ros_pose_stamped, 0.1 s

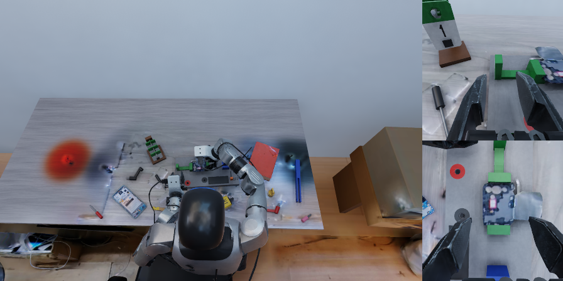R 340 29 78, -3 50 -86, 100 8 1, 66. L 291 150 60, 96 7 -26, 7 -100 0, 32. Camera -99 -28 1049, 50 3 -87, 2 -100 -2
right_pose: {position: {x: 0.3398, y: 0.0286, z: 0.0776}, orientation: {x: -0.653, y: -0.711, z: -0.180, w: 0.189}}
right_gripper: {position: 0.0655}
left_pose: {position: {x: 0.2909, y: 0.1501, z: 0.0604}, orientation: {x: -0.795, y: -0.029, z: -0.606, w: 0.021}}
left_gripper: {position: 0.0322}

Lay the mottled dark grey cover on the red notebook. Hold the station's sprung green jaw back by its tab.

right_pose: {position: {x: 0.3396, y: 0.0318, z: 0.0725}, orientation: {x: -0.654, y: -0.711, z: -0.177, w: 0.188}}
right_gripper: {position: 0.0660}
left_pose: {position: {x: 0.2959, y: 0.1511, z: 0.0582}, orientation: {x: -0.795, y: -0.028, z: -0.605, w: 0.019}}
left_gripper: {position: 0.0321}
